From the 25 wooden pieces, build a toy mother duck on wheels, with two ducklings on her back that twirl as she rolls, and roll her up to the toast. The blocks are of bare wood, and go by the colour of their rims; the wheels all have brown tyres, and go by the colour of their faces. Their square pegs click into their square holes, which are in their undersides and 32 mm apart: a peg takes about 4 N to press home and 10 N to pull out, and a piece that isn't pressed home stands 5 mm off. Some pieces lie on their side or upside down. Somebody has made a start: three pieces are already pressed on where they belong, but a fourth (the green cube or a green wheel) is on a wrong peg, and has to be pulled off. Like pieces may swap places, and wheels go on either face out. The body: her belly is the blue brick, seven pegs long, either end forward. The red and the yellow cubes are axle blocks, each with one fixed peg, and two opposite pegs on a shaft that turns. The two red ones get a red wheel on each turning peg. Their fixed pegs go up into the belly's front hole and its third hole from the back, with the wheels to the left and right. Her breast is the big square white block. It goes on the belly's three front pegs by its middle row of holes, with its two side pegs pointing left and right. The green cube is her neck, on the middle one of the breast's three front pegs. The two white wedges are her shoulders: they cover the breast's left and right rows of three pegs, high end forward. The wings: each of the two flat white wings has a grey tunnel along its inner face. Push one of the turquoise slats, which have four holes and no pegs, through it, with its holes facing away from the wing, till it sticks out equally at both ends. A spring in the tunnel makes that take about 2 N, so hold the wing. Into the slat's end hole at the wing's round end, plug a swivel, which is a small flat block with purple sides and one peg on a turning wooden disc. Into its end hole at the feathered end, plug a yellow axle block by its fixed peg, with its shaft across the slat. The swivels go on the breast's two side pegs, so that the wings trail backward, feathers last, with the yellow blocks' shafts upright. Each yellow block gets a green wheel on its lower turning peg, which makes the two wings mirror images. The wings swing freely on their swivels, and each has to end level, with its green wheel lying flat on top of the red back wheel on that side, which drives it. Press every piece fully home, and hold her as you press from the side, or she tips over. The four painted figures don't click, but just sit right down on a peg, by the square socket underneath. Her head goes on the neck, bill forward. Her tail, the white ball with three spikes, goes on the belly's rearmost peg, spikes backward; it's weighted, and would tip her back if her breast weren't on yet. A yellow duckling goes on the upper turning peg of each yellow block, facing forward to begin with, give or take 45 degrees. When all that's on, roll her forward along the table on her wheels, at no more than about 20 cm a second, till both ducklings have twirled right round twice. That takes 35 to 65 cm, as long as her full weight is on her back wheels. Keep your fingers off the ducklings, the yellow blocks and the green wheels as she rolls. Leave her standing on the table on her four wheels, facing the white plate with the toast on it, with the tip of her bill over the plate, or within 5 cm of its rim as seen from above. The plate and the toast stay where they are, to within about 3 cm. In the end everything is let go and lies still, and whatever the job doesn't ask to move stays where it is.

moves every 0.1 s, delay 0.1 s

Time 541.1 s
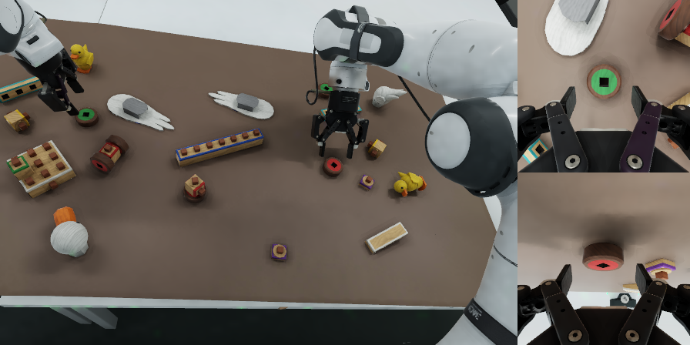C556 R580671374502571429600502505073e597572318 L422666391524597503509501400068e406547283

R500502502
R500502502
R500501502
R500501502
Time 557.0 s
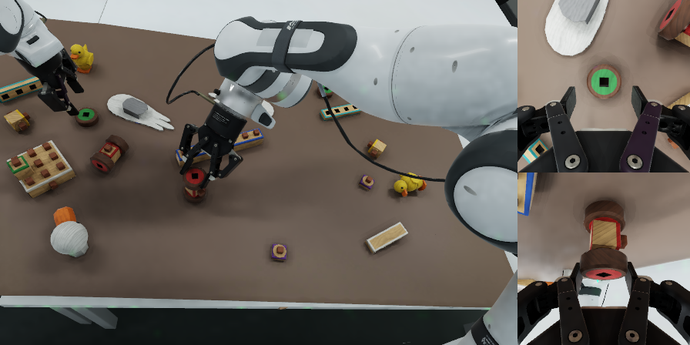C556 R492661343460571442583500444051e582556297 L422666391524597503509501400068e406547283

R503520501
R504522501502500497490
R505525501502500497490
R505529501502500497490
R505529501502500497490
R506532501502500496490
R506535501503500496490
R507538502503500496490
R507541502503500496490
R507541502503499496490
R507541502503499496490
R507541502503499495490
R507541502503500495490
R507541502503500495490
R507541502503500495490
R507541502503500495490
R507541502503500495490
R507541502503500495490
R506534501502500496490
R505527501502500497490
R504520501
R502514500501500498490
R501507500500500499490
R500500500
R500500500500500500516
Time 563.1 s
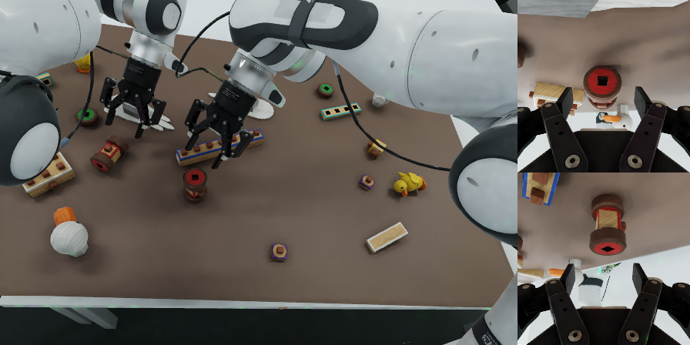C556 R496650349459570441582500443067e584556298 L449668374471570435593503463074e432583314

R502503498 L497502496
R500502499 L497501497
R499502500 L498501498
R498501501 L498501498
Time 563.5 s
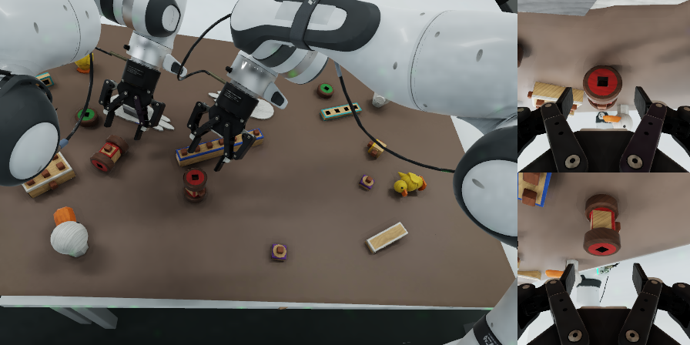C556 R497651348460570441583499444067e585555297 L449669373471570435593503463074e432582314

R498500501 L498501498
R498500502 L498500499
R498500502
R499500502
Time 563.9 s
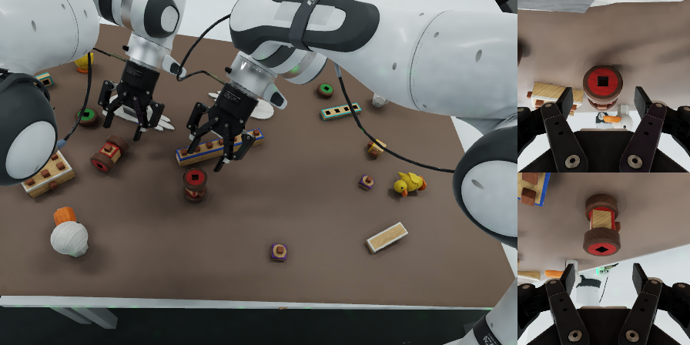C556 R497651348460570440583499444067e584555297 L449669373471570435593503463074e432581314

R499500502
R498500502
R498500502
R498500501
hold
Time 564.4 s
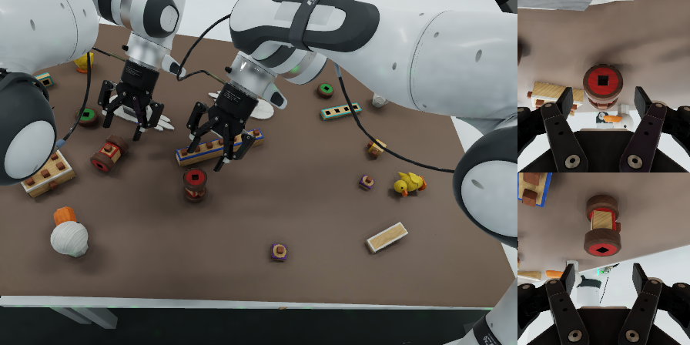C556 R497651348460570441583499444067e584555297 L449669373472570435593503463074e432581313

hold
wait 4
L499505497
L498509493
L496511490
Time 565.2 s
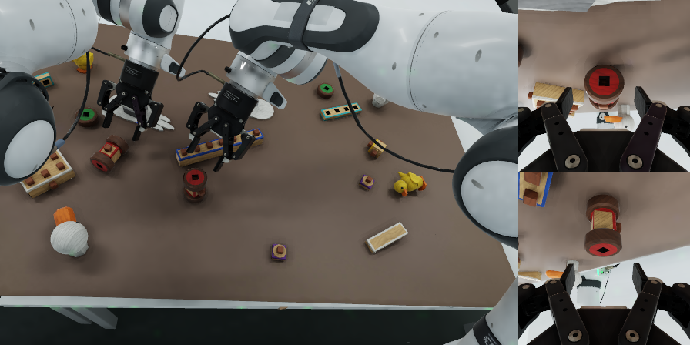C556 R497651348460570441583499444067e584555297 L448670373472570435593502462074e432581313

L495511488
L496507488
L496505488
L497503489
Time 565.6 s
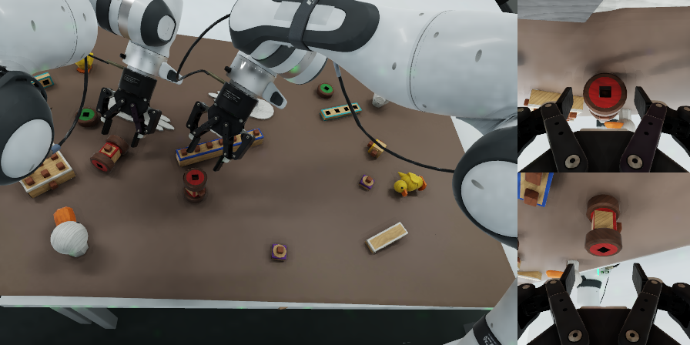C556 R497651349460570441583499444067e584555297 L447674371472570434593502463074e431580313

L497503489
L498502491
L499501492
L499501493
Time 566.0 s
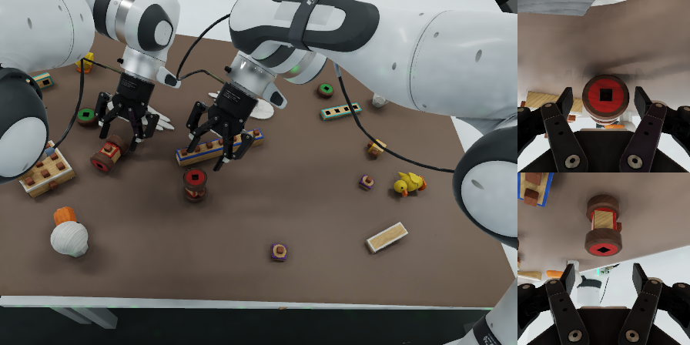C556 R497651349460570441583499444067e584555297 L446675369472570434593502463074e431578312

L500500494
L500499495
L500498496
L500498497
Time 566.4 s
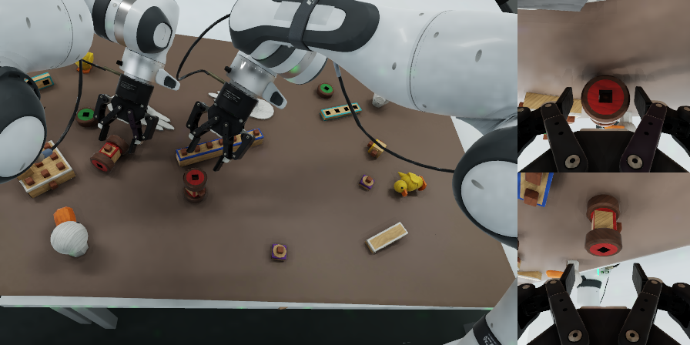C556 R497651349460570441583500444067e584555297 L446675368472570434593502463074e431577312

L500498497
L500499498
L500500499500501500460
L500500500500501500460
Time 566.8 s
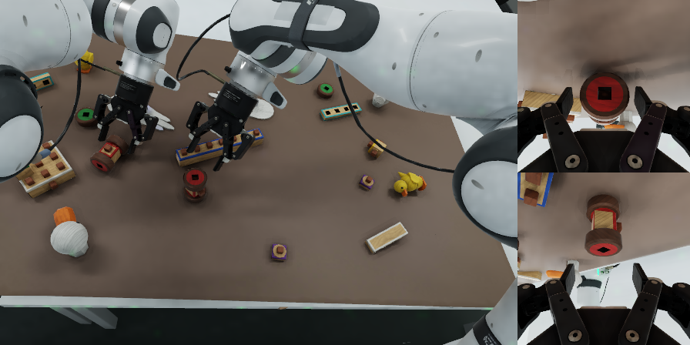C556 R497651349460570441583500444067e584555297 L446675367472570435593502462074e431576311

L500501500500500500460
L500501500500500500460
L500501501500500500460
L500501501500500500460
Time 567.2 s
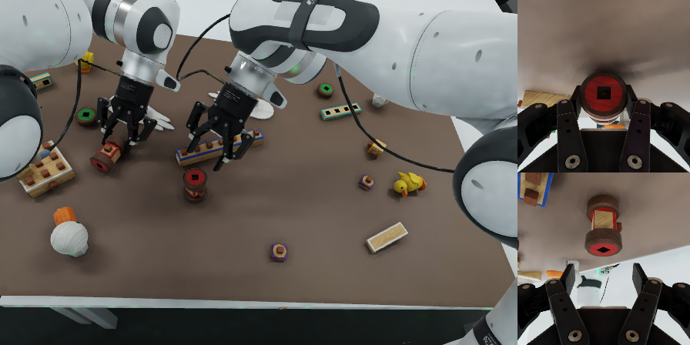C556 R497651349460570441583500444067e584555297 L446675367471570435592502462052e431576311

L500501501500500500460
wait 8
L500497501
L500493500
L502486499499503495490
L503479498498506489490
L508475495497513475490
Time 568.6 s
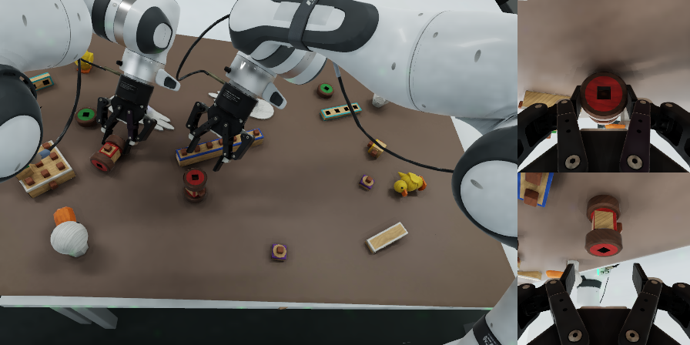C556 R496651349460570441583500444067e584555297 L446674368472571435591499459052e430575310

L513473490495519462490
L518475484495524450490
L521476479495526443490
L522477477499528440490
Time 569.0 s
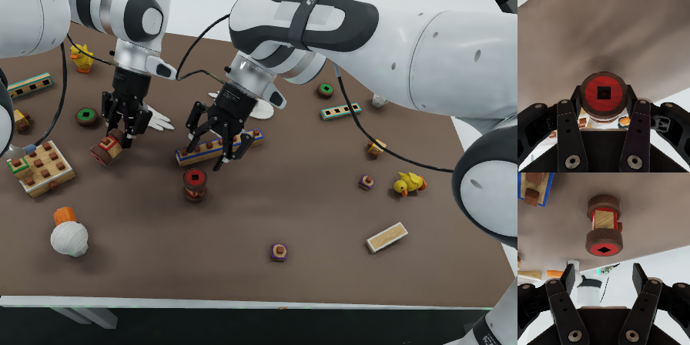C556 R496651349460570441583500444067e584555297 L450668367485577438568462437052e424568306

L523478476502529440490
L525478476506530441490
L526478476510531441490
L526478477515531442490
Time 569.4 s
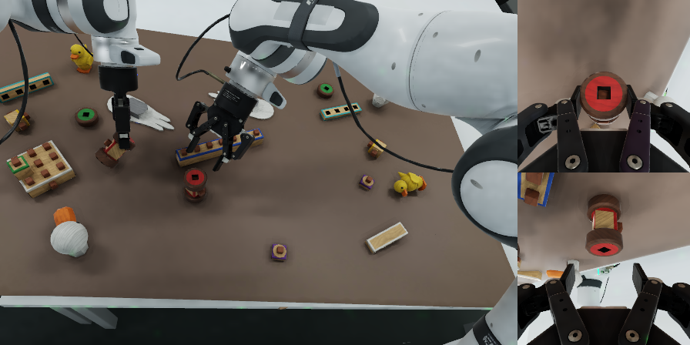C556 R496651349460570441583500444067e584555297 L455664363512580442510440420052e415559300

L526477478518531443490
L524477480522529446490
L524476481525528448490
L520479484523522456490
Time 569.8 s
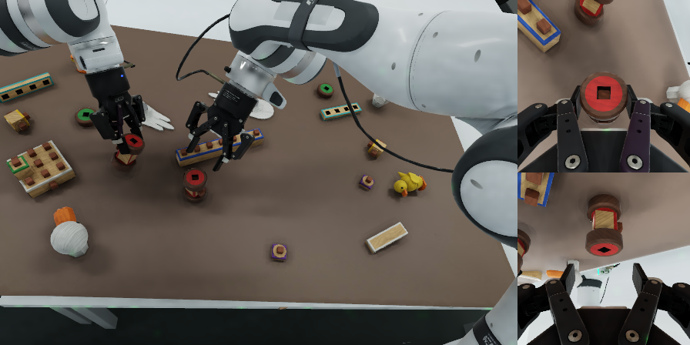C556 R496651349460570441583500444067e584555297 L462660359538577449452469418052e410553292

L517480486519517464490
L513487491512509477490
L511492496507503486490
L511500499503499491490
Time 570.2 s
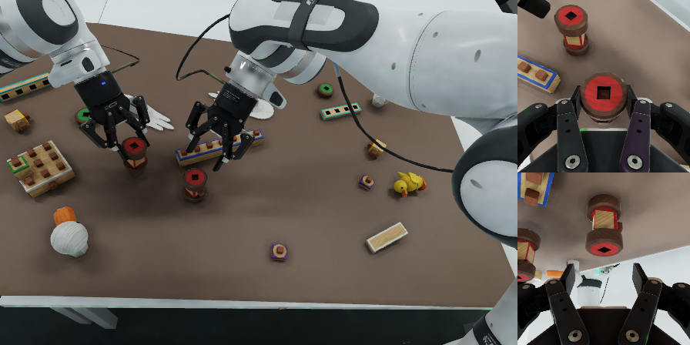C556 R496651349460570441583500444067e584555297 L463659355549573453434496425052e408549286

L511505501501497493490
L510505501500497494490
L510504503500496494490
L510500504499496494490
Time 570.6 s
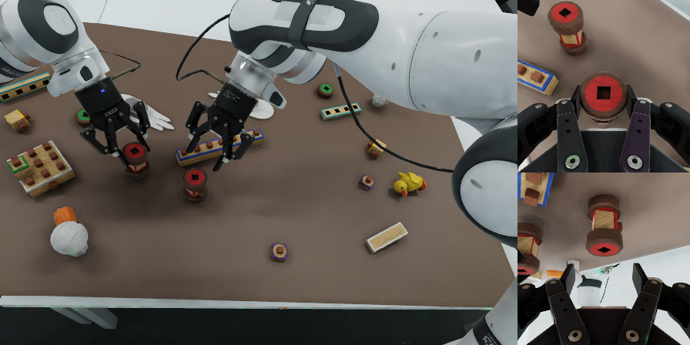C556 R496651349460570441583500444067e584555297 L464662354549574454433498426052e408549286

L510497505499496495490
L510495505499496495490
L510494505499496495490
L510494505499496495490
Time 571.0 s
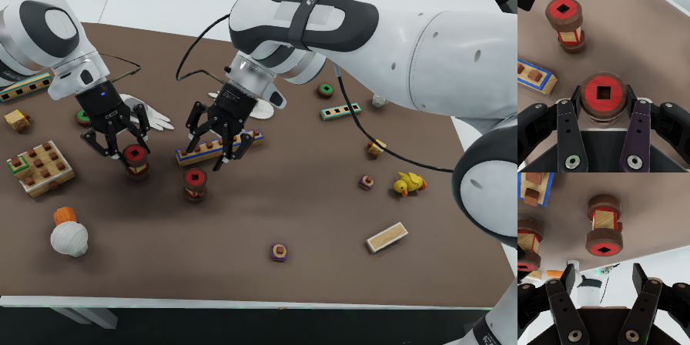C556 R496651349460570441583500444067e584555297 L464663354549574454433499426052e408549286

L510494505499496495490
L508495504499497495490
L505496503499498497490
L502498502
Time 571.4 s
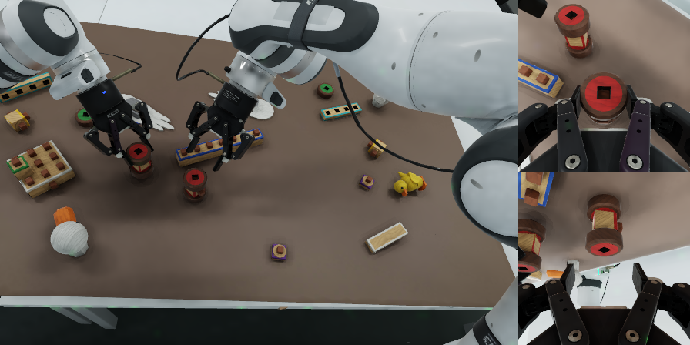C556 R496651349460570441583500444067e584555297 L466662355554572455435501424052e407549286

L501499501
hold
hold
hold
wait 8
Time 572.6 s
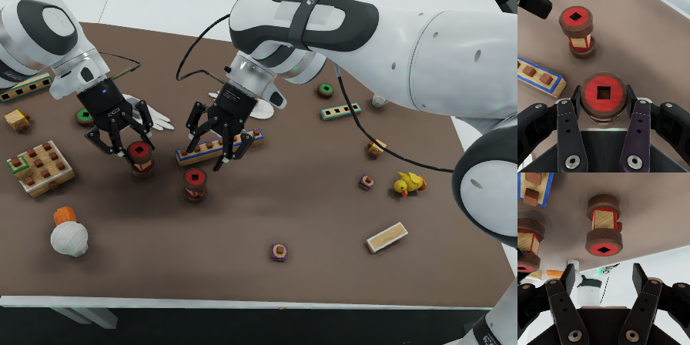C556 R496651349460570441583500444067e584555297 L466662355554571455436501423052e407550287

L500503499
L500506500
L500508500
L499509501
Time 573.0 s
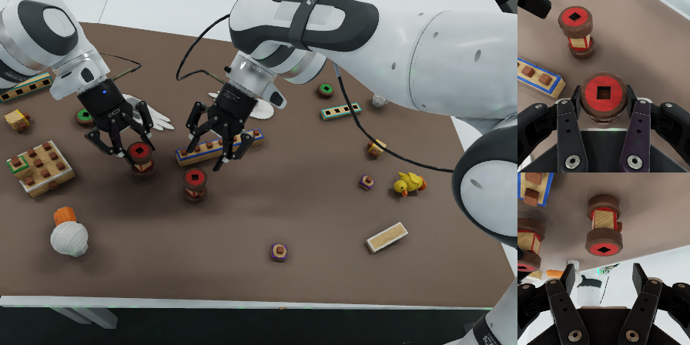C556 R496651349460570441583500444067e584555297 L466662355554571455436500423052e407550288

L499511502
L499511502
L499508503
L499506504
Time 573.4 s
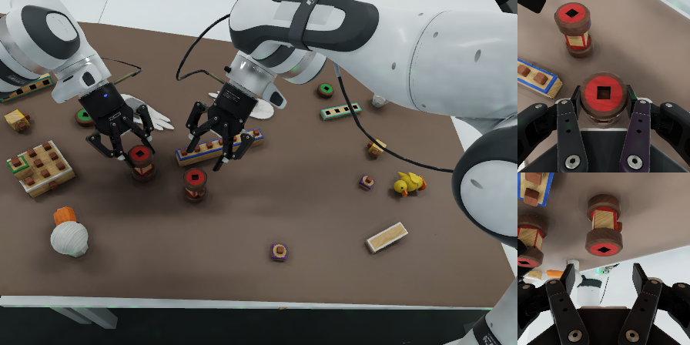C556 R496651349460570441583500444067e584555297 L466664355554570453435500424052e407551289

L499504504
L499503504
L499503503
L499503502
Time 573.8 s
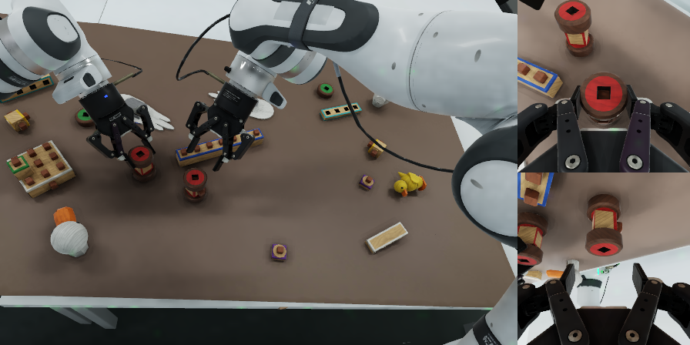C556 R496651349460570441583500444067e584555297 L466665355555570454435500424052e407551289

L499503501
L499502499
L499502498
L499502498
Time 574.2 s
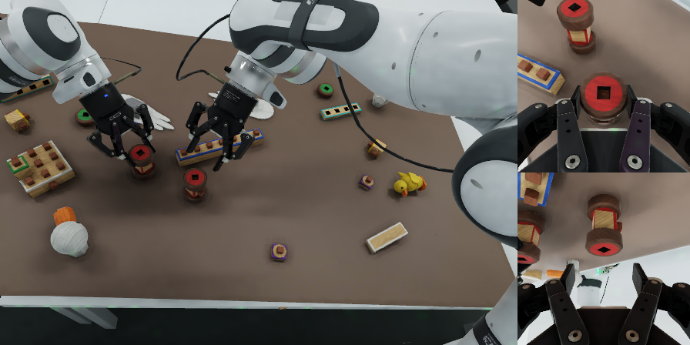C556 R496651349460570441583500444067e584555297 L466665356555571455436501423052e407551289

L499501498
L500501498
L500501498
L500501498
L500501498
L500501498
L500501498
L500501498
L500501498
L500501498
L500501498
L500500499
L500499500
L500499500500500500516
L500499500500500500516
L500499500500500500516
L500499500500500500513
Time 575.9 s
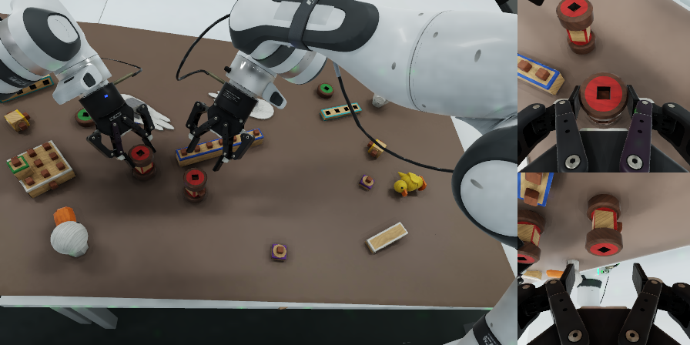C556 R496651349460570441583500444067e584555297 L466666355554571455436501424067e407551289

L499498502
L498497503
L498497503
L498497503
L498497503
L499497503
L499497502
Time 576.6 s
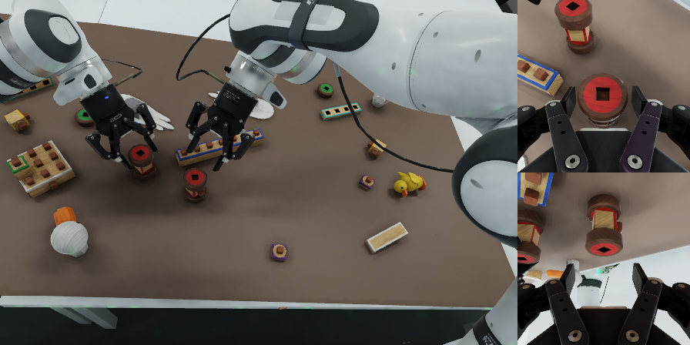C556 R496651349460570441583500444067e584555297 L466666356554571455436501423068e407551289

L499498501
hold
hold
hold
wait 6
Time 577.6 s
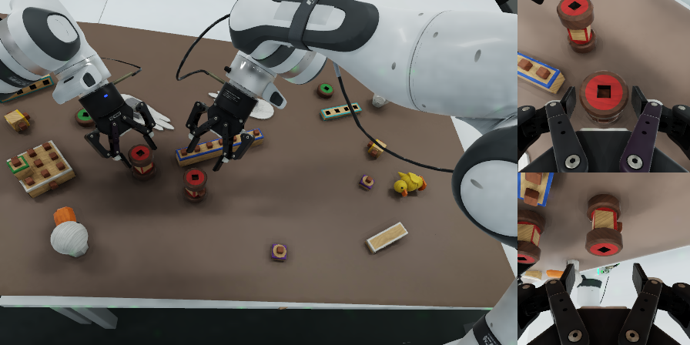C556 R496651349460570441583500444067e584555297 L466665356554571455436501423068e407551289

hold
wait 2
R499503508502505497493 L499497502
R498506516504511495493 L498495503
R494514535509524490486 L494490506
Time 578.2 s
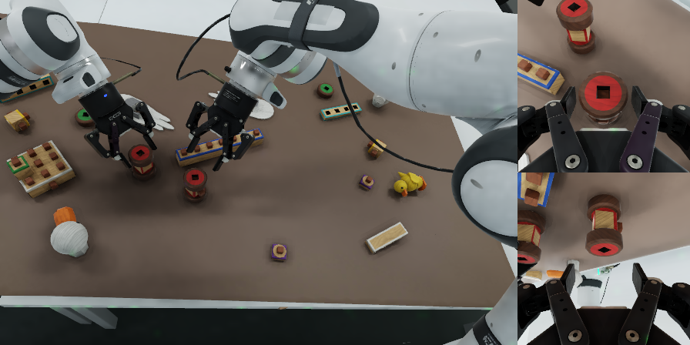C556 R496651350459571443581500442061e584555297 L466665356555571455436501423068e407551289

R492521549512534486493 L490486508
R491526550513537485493 L487480510
R492526545512536485500 L485476511
R493523528509527488500 L487478509
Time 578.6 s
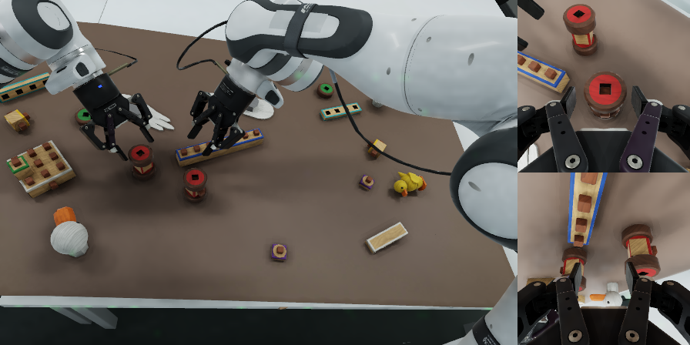C556 R492659366452581466557499418053e583556297 L463659359556569455436502423068e406550288

R494521515507518491500 L489482507
R498516506505510493500 L492491503499501503500
R500513503503505495500 L494498501499500504500
R502509503503503496500 L496502500499500504500
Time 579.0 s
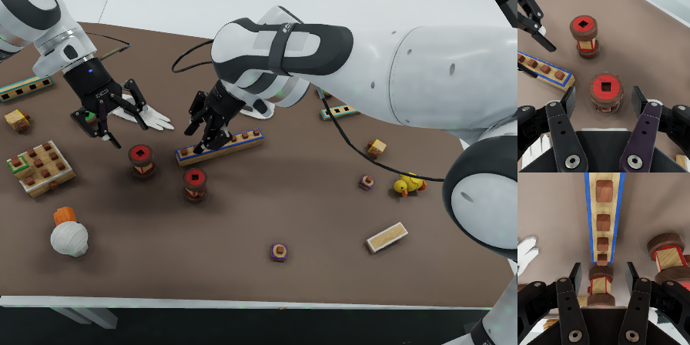C556 R489664369452585476545500411053e581556296 L462653361557569455435504424068e405550287

R503506504503502496500 L496504500499500504500
R503504504503502496500 L496504500499500504500
R503502503503502496500 L496504500499500504500
R503502503503502496500 L498503500499499503500
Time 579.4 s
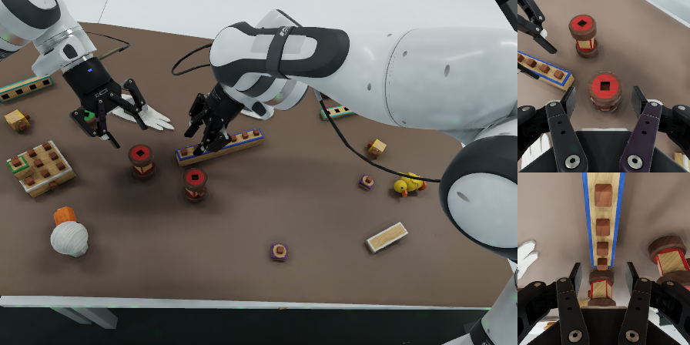C556 R489665369453585476545499411053e580556296 L461654360556570455435503424068e405550287

R503502503503502496500 L499502501
R503502502503501497500
R503501500502500498500
R503500499
